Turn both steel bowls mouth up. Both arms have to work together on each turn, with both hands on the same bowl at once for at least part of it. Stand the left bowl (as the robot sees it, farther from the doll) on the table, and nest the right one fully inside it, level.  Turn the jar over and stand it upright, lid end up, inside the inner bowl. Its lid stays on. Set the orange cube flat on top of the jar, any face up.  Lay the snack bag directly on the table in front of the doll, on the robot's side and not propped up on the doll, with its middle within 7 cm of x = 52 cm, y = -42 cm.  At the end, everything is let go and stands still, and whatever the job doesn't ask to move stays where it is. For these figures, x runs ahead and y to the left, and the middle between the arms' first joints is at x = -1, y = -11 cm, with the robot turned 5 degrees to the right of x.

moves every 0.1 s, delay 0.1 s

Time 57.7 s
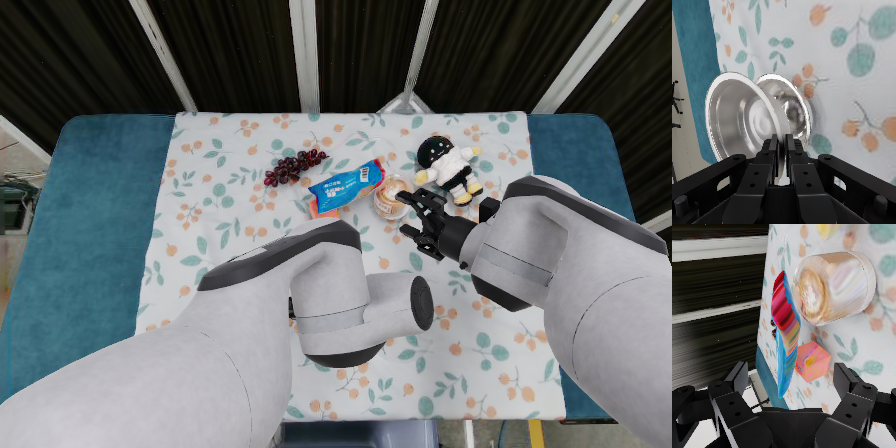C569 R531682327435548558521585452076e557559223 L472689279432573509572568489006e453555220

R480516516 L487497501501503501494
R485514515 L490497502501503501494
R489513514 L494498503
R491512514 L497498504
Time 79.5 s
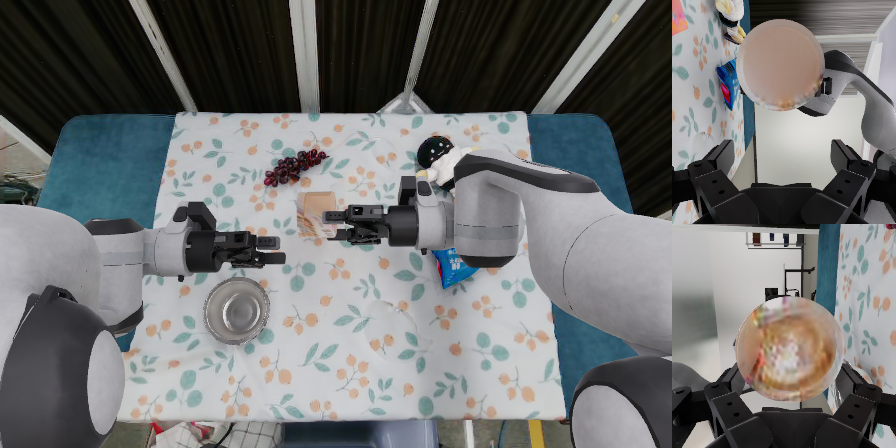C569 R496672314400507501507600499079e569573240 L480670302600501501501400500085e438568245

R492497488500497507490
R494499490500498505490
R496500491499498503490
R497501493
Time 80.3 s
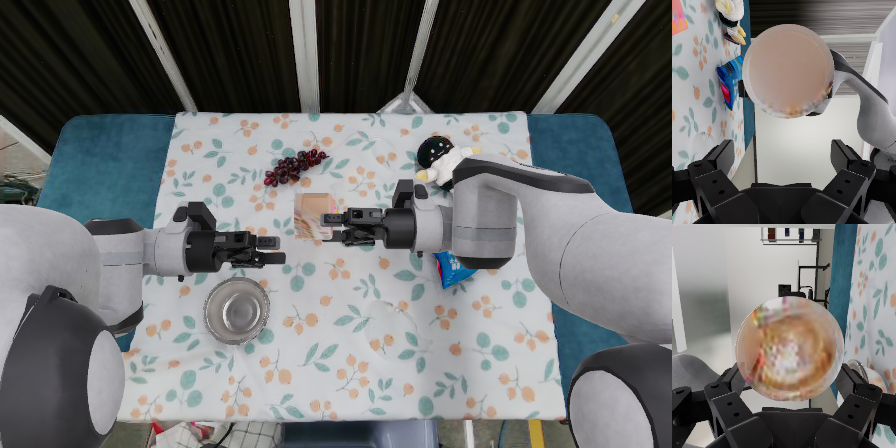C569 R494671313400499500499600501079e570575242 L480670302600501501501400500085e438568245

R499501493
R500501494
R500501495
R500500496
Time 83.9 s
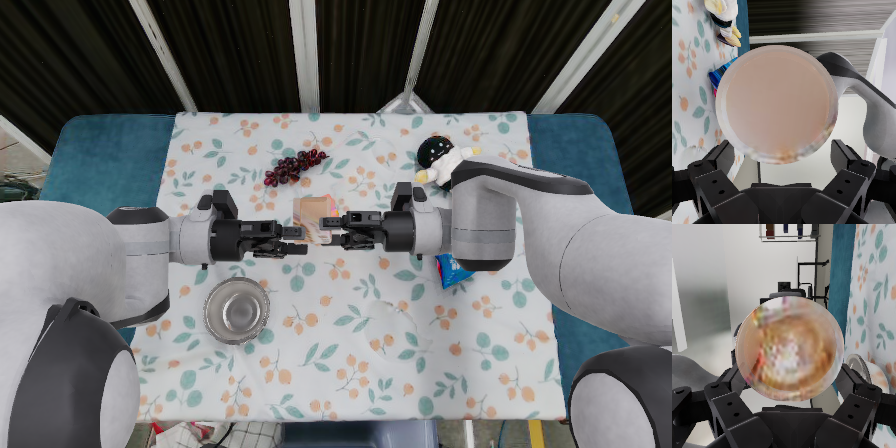C569 R494671311400500498500600499079e570574242 L491669306600502499502400499085e441567244

L502503516498498498500
L502504515498498498500
L501504514498498498500
L501504512498498498500
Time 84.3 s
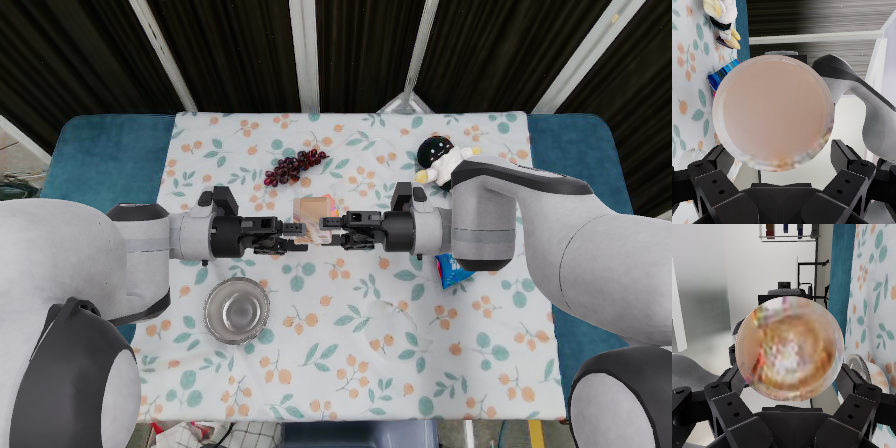C569 R494671311400500498500600499079e570574242 L491668308600502499502400498085e441567244

L501504512498498498500
L501503511498498498500
L501503511498498498500
L501503510498498498500
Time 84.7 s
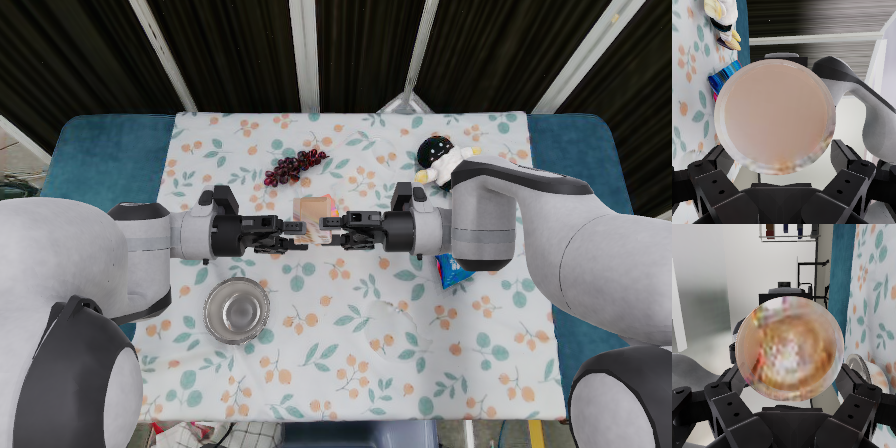C569 R494671311400500498500600499079e570574242 L491668308600502500502400499085e442568244

L500502507
L499501504
hold
L499498499
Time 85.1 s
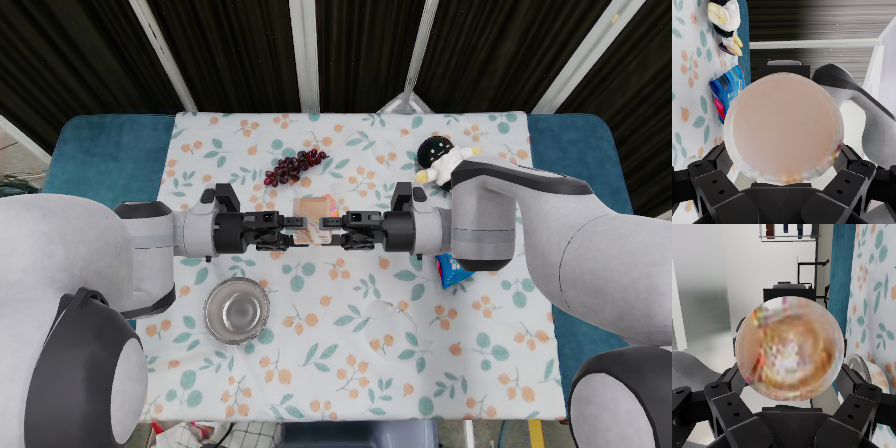C569 R494671311400500498500600499079e570574242 L491670311600501501501400500085e441569246

L500497499
L500497498
L500497498
L500497498
L500497498
L500497498
L500497498
L500498499
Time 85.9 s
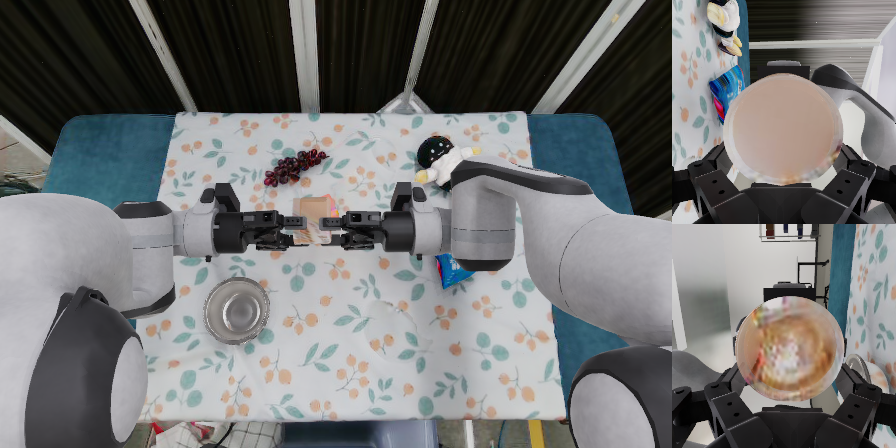C569 R494671311400500498500600500079e570574242 L491670311600501501501400501085e441570246

hold
hold
L499499499500500500460
L499499499500500500460
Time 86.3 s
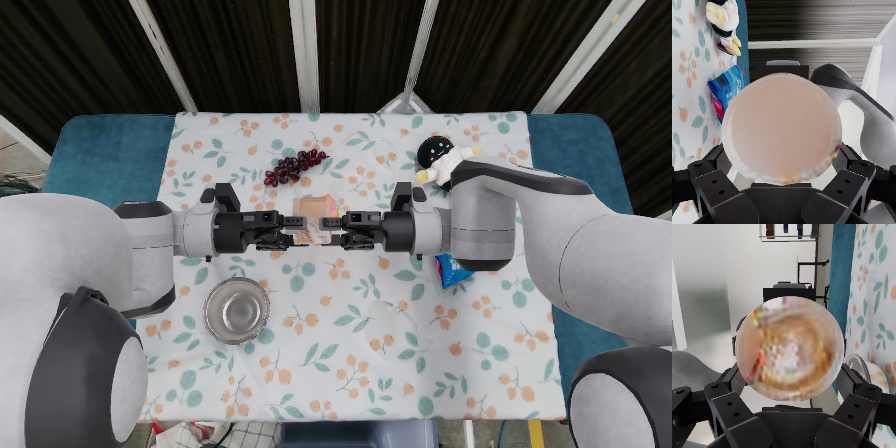C569 R494671311400500498500600500079e570574242 L491669311600500501500400501083e441570246

L500499499500500500460
L500499499500500500460
L500499499500500500460
hold
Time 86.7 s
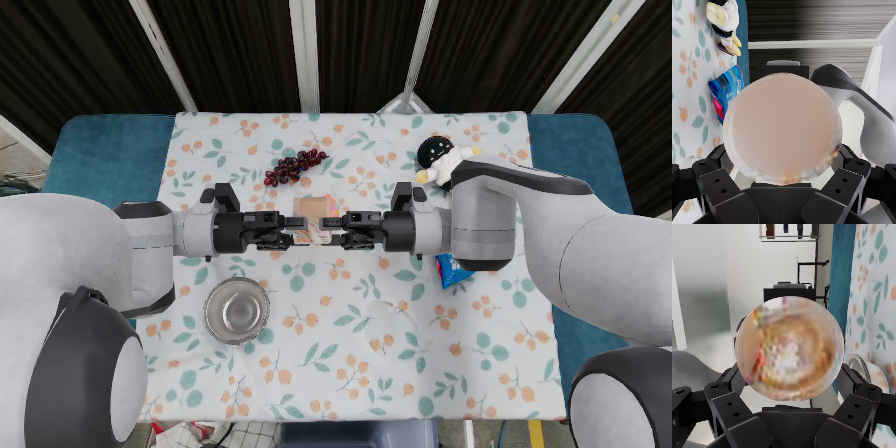C569 R494671311400500498500600500079e570574242 L491669311600500501500400501080e441570246

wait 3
R500500500500500500514
R500500500500500500506
R500500500500500500506
hold
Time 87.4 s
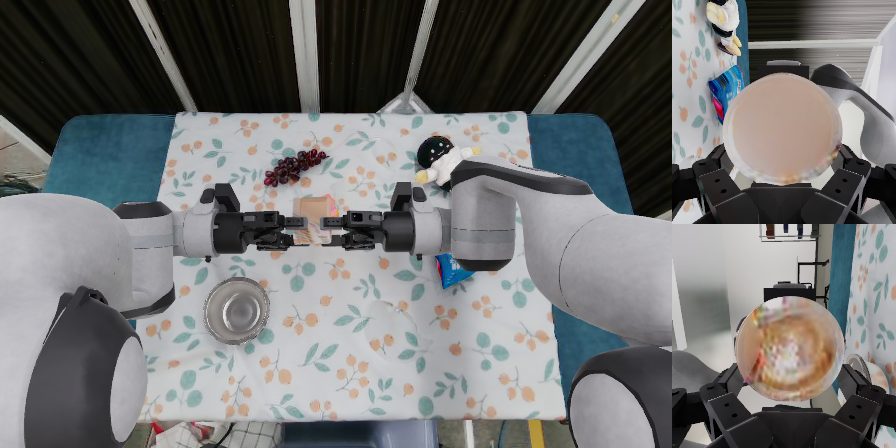C569 R494671311400500498500600500084e570574242 L491669311600500501500400501080e441570246

hold
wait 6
R511501493 L488501499500500502490
R521501485 L477502497500500504490
R524504486502499493500 L473505491500501511490
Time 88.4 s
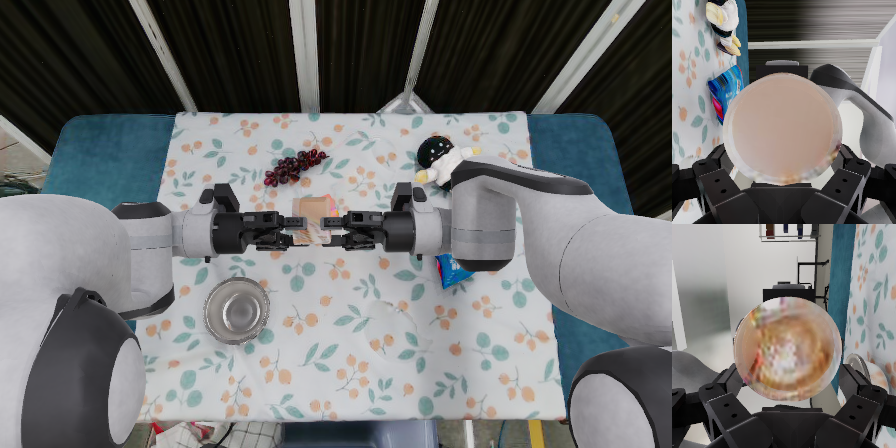C569 R494671311400500498500600500085e570574242 L490669311600500502500400501080e441569245

R523505489504496487500 L473507485500501518490
R514505499506494481500 L477509481500501524490
R504506506507493478500 L482508478500500527490
R496507511506492476500 L484508476500500528490
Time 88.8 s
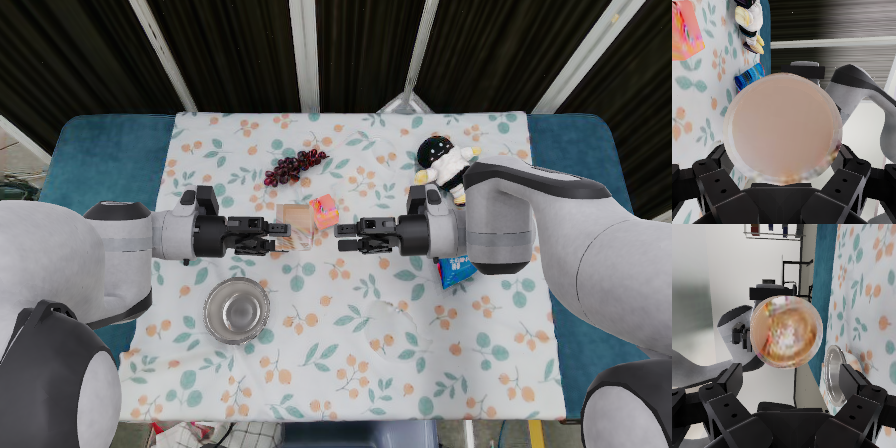C569 R501674309401512497511599504085e569571239 L482672308599516501516401501080e439565240

R492509514505492474500 L485508474500500528490
R492510516505492474500 L484509474500501528490
R494511518505493474500 L483510474500500528490
R496512518505493475500 L482510475501500528490
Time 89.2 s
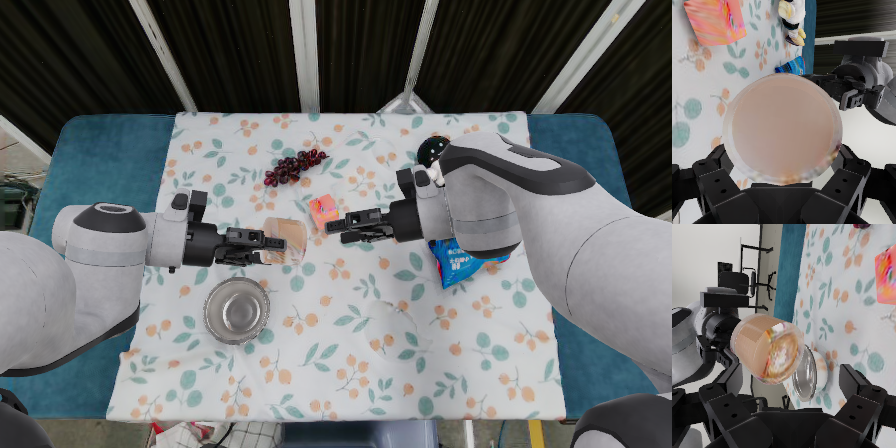C569 R499676312406533492532594512085e565567235 L478675302592538501538408501080e438557229

R498513519505494475500 L481510475501500528490
R498513519505494475500 L481509476501500528490
R498513520505494475500 L481508476501500528490
R497513520505494475500 L481508477501500528490
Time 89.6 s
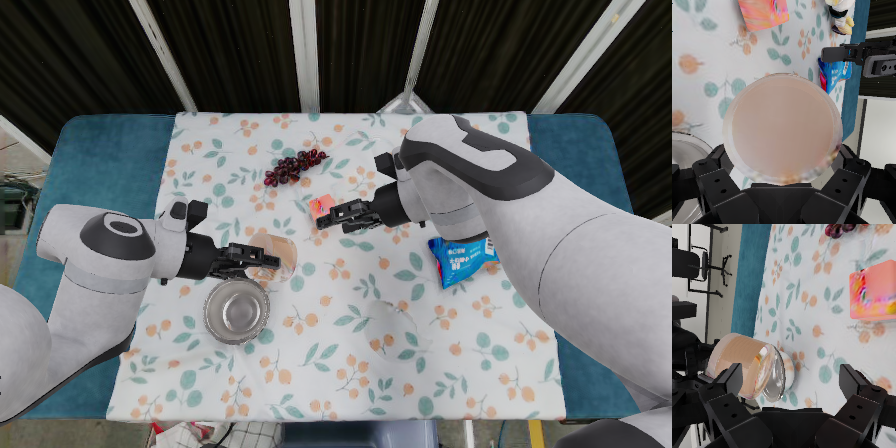C569 R498680316418556490553582521085e559566233 L472678296579562500562422502080e436552216

R497513521505494475500 L482508478502500528490
R497513521505494475500 L481508479502500528490
R497513522505495475500 L481508480502500528490
R496514522505495475500 L481507480502500528490
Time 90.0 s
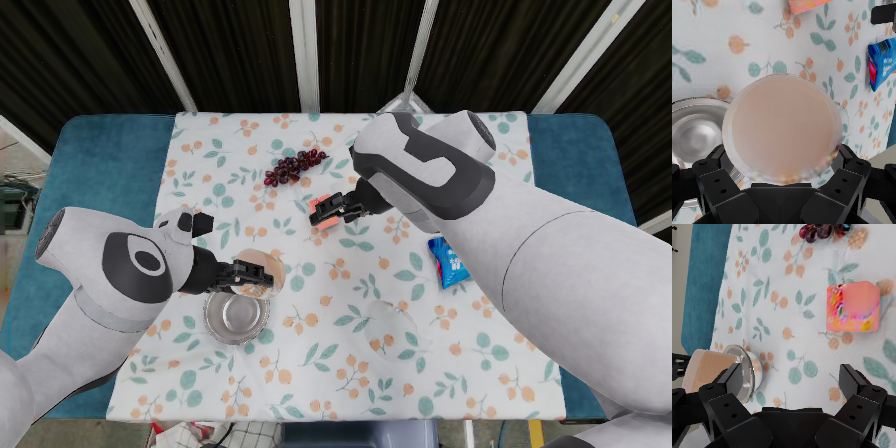C569 R498683322438578489572562532085e553566233 L465682288556583498583444502080e433549204

R496516523505495475500 L481507481503500528490
R496518524505495476500 L480507482503500528490
R496519525505496476500 L479507484504500527490
R497517521504497483500 L484504490504500519490
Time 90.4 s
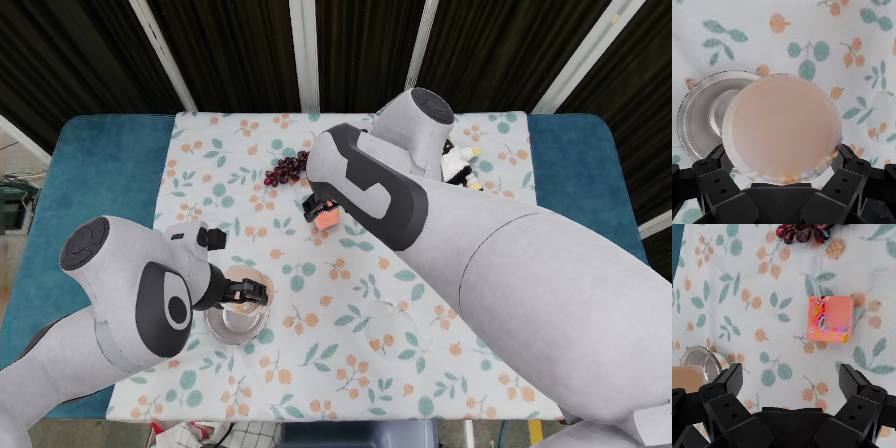C569 R497685325457590491581543539085e548566232 L461685282534594497594466502080e433548197

R497517521504498483500 L486503493504500517490
R499517521504498484500 L486503495504500515490
R500516521504498484500 L487503496504500515490
R498515520503498485500 L490502497504500513490
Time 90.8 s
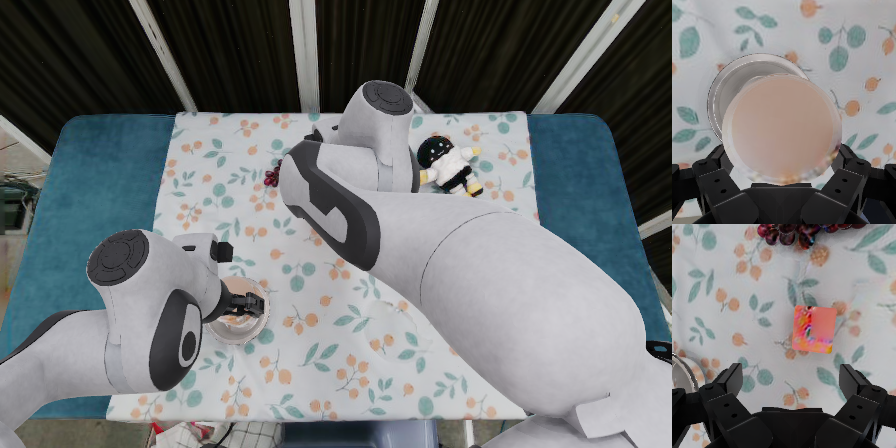C569 R496688329476597494586524545085e542569234 L456687276513599497599487502080e434548192

R497514519503498486500 L492501499504500511490
R498514518503498486500 L493501500504501509490
R499512515502499489500 L495500502504501507490
R499512514502499489500 L497500504503501504490
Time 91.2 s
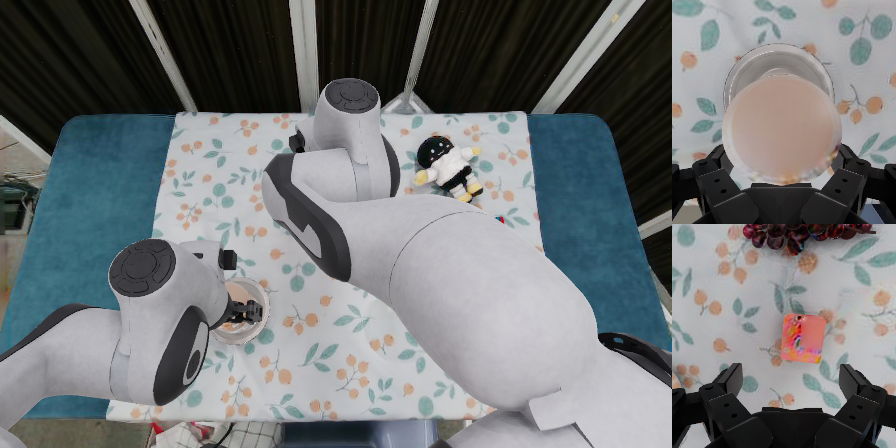C569 R496689332487599497586512549085e538571235 L454688274504600497600497502080e436548190

R500512514502499488500 L499499505503501503490
R500511512501500490500 L500499506503501502490
R500510510500501493500 L500499506503501502490
R500509507499501496500 L500499506503501501490
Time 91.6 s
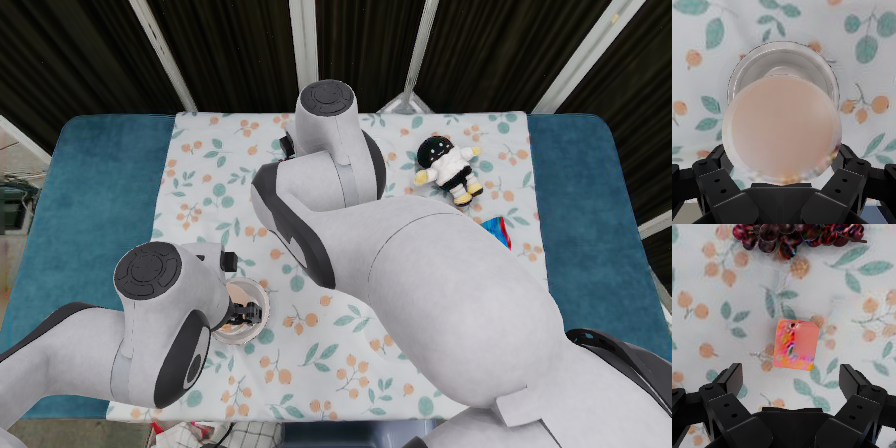C569 R495691335497600501586502551085e535573235 L453688274501600497600499502080e436548190

R502507507499501497500 L500499506503501501490
R503506506498501497500 L500499504
R502506505498501497500 L500500502
R501506505
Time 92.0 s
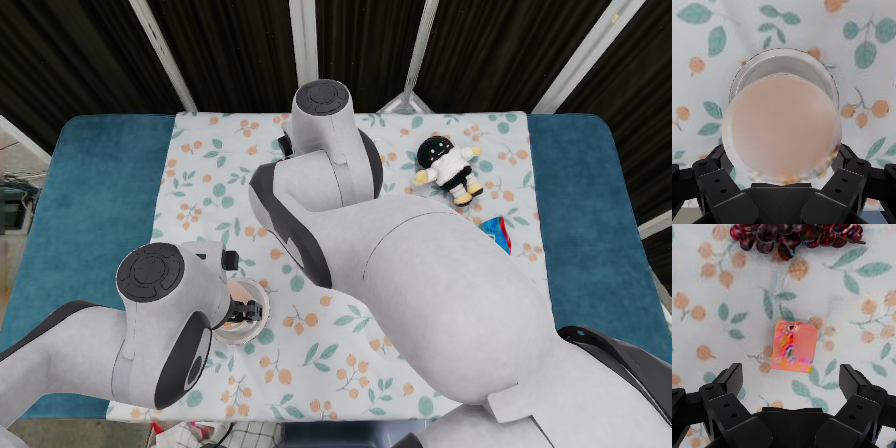C569 R495691335498600501586501551085e534574236 L453688275500600499600500501080e436548190

R500506504
R500504502
hold
hold
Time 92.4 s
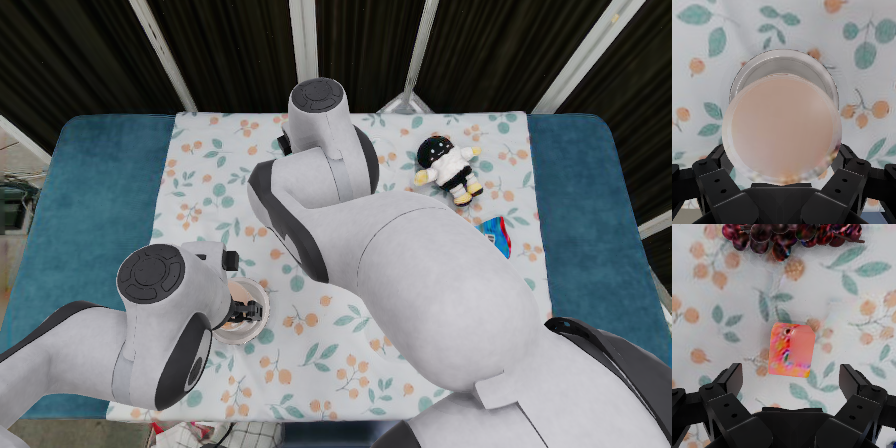C569 R495693337500600499586500550085e533576238 L453688275499600500600501501080e436548190

R500497499
R500497499
R500498498
R501498498
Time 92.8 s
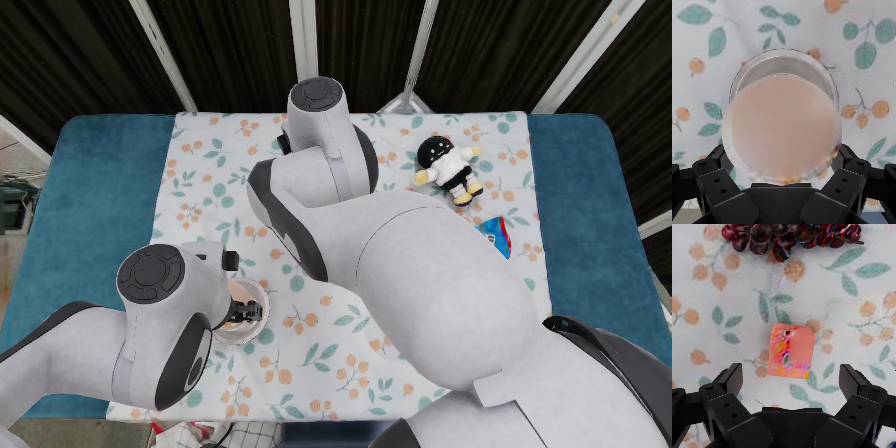C569 R495693337500600499586500550085e533576238 L453688275499600500600501501080e436548190

R501499498
R501499498
R500499498
R500499498
R500499498
R499510498500505500491 L500507501
R499522498500509500491 L499514501
R498533498500510500494 L498524501
R497542500501508500500 L498533501
R496542503502505501500 L499534501
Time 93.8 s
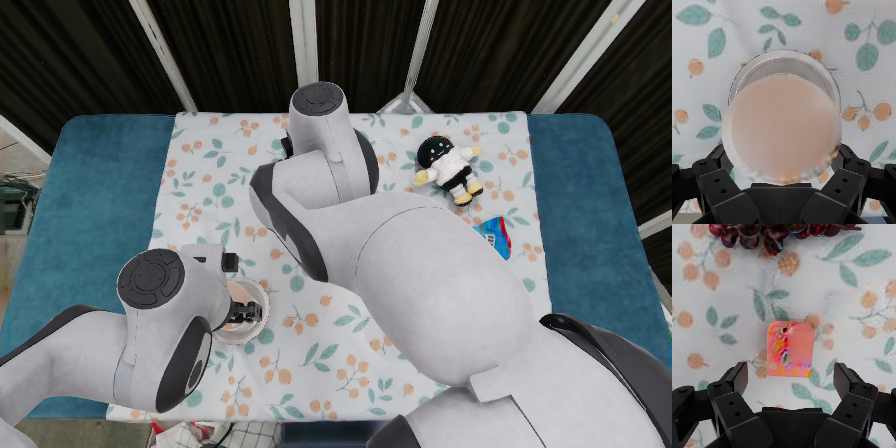C569 R496697336501600498590500544076e533577239 L452690275500600501600500501080e437548192

R496539504502503501500 L500533501
R495529505502502501500 L501527502
R495521505 L501521503
R495512506502501502460 L501516503
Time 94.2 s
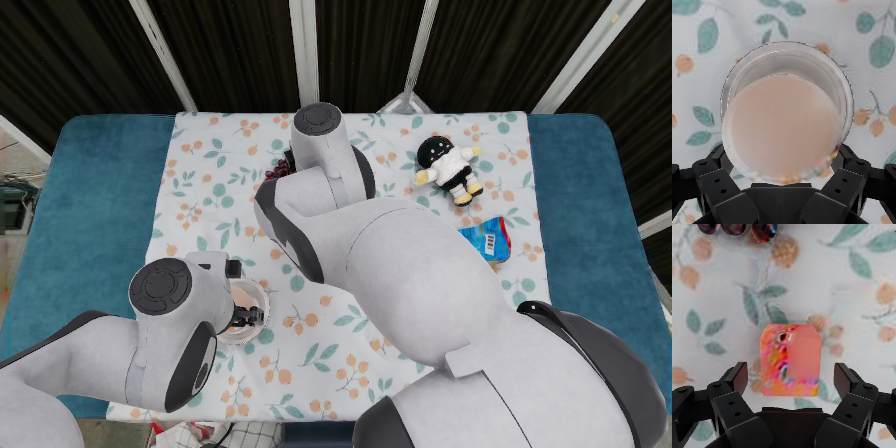C569 R496706335502600498591499541076e531581241 L452698274500600501600500501080e438548201

R495508507502501502460 L501513504
R495506507502501502460 L501511504
R495505507502501502460 L501510504
R495505507502501502460 L500510504
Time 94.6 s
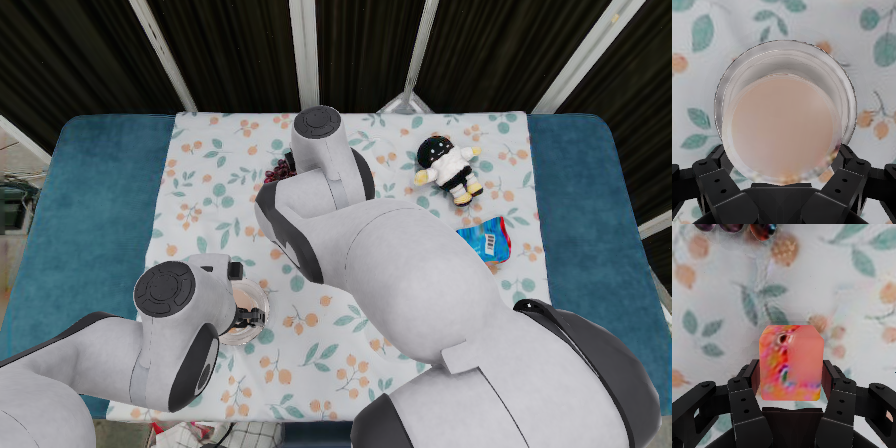C569 R496708335502600498591499541053e531582242 L452700274500600501600500501080e439549204

R495506506502501502460 L500509504
R495492505502501502460 L500507504498500500514
R496478504501501502460 L501506504498500500505
R497463502 L501505503499500500505
